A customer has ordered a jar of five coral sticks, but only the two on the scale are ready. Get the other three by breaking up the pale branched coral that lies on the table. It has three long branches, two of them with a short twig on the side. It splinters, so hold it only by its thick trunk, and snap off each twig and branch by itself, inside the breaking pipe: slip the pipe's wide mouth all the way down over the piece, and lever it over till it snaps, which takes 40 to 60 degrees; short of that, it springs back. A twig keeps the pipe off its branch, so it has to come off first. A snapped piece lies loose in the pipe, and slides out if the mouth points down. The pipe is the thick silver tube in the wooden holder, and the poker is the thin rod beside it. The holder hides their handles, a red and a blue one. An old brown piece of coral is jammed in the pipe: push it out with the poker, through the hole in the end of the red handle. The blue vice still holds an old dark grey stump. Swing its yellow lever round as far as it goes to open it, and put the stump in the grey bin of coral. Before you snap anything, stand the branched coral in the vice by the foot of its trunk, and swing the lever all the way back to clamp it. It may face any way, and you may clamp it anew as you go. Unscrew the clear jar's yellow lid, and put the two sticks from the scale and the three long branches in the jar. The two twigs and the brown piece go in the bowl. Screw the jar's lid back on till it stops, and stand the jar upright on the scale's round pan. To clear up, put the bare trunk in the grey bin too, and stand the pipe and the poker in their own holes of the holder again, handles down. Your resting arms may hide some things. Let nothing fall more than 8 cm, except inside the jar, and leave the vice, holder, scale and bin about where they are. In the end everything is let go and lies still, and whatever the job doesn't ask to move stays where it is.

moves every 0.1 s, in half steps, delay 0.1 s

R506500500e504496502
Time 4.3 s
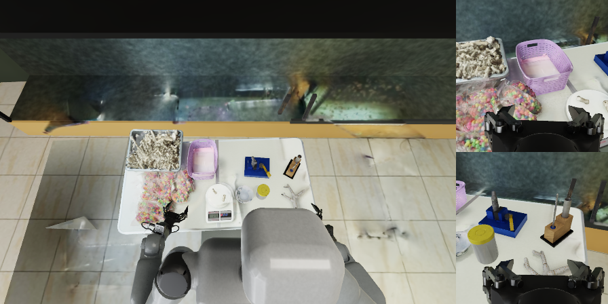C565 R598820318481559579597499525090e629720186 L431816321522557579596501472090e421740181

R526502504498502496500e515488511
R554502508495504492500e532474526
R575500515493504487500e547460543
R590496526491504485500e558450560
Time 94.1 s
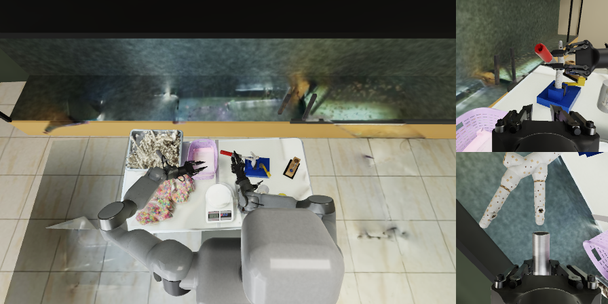C565 R503810393472510596444579475025e599754296 L465813376584538539543500410031e389727280

R538524505e509476521
R544528505e508470527
R546524507
R548528505
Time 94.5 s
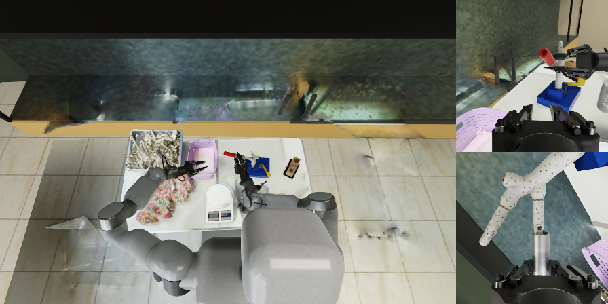C565 R508813393471510595444579475025e600752298 L465813376584538539543500410031e389727280

R550530505e507482515
R544530503e503478518
R520518501501492486490
R504512496499486480490
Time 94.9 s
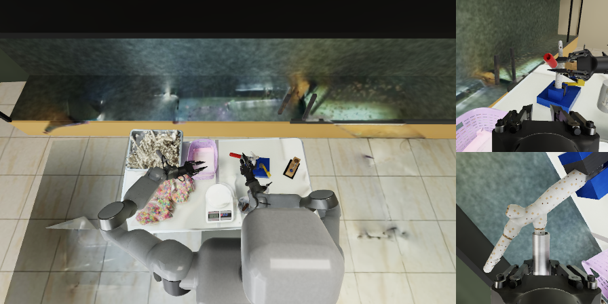C565 R517819394471510595446580475025e602748301 L465813376584538539543500410031e389727280

R498512494498484476490
R497512492498482474490e503450538
R495514490498482474490e497442546
R493516489498480472490
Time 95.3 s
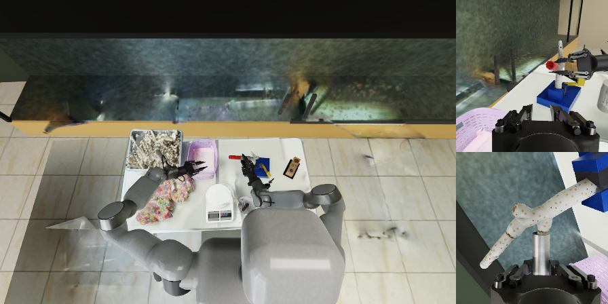C565 R516821393463516592463588470025e604741305 L465813376584538539543500410031e389727280

R495516490496482472490
R497516490496484474490
R497516490496484474490e483444539
R499516488496482472490e475438544
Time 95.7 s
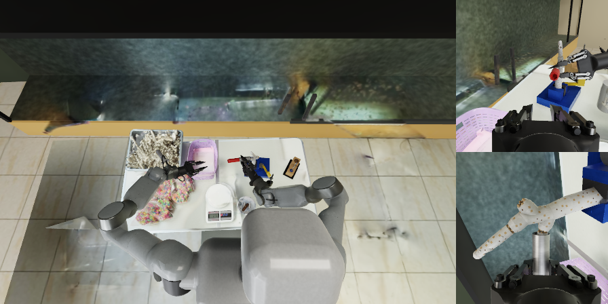C565 R515824392456525586484592465025e603732311 L465813376584538539543500410031e389727280

R495518488496480464490
R495520488497480460490
R495514490497478458490e455430541
R497512492499480458490e441424544
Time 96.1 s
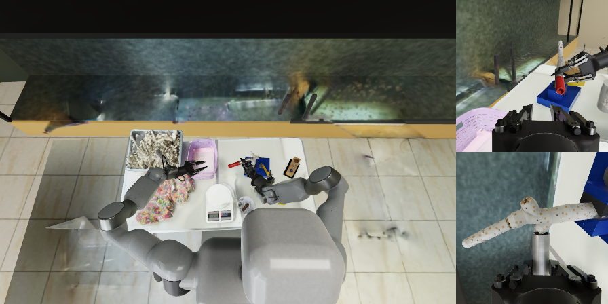C565 R515829389454541579513591461025e598721319 L465813376584538539543500410031e389727280

R494510494499482460490
R491512489499484462490
R477508486499490478490
R459504481500494494490
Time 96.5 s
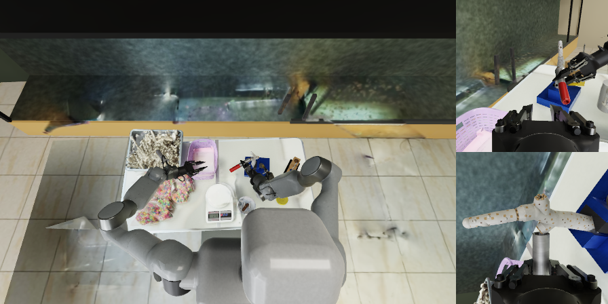C565 R515832387459554574541583463025e588710325 L465813376584538539543500410031e389727280

R473506484e474504504
R489504491e484500503
hold
hold
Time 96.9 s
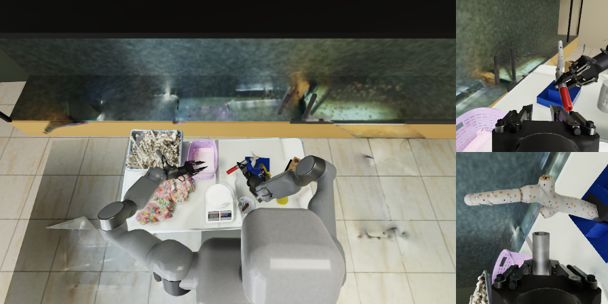C565 R511833385458554573543582463025e584710326 L465813376584538539543500410031e389727280

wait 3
R508498470495506510490
R514498443489512517490
R542496409480524523490
R561484392478532527490
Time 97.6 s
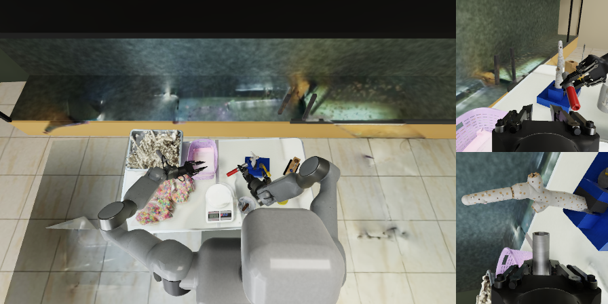C565 R513832378458554573534584457025e589711324 L465813376584538539543500410031e389727280

R576492381474540522490e580512467
R582502381473546516490e564518468
R559512398475538518490
R542520415478532525490
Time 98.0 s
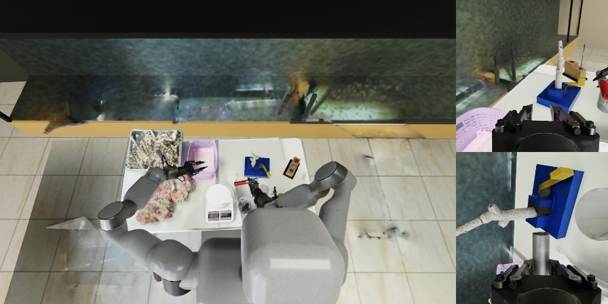C565 R526830358469560574510580440025e603713319 L465813376584538539543500410031e389727280

R529510454486518533490
R515500481491506540490e544492477
R522494501495504538490e540484479
R520492505497502538490
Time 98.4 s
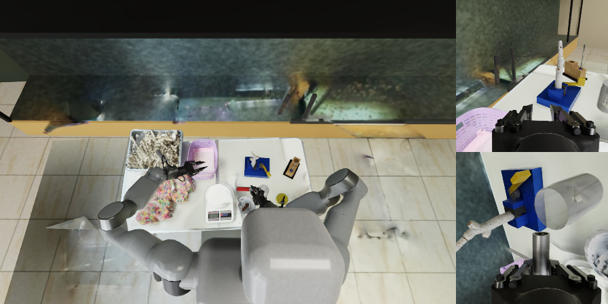C565 R529831347461559571480570431025e614716312 L465813376584538539543500410031e389727280

R524494504497502538490
R528498502497502538490
R530500502497502538490
R528502502497502538490
